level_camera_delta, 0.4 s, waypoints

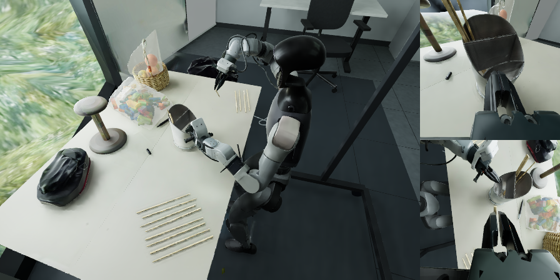R 30 506 775, -44 79 -43, -87 -25 42, 3. L -83 640 670, -55 22 81, 83 -1 56, 0. Camera 757, 0 72 69, 100 0 0

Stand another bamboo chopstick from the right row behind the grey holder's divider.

R435417442452514521497 L501504499498498498500
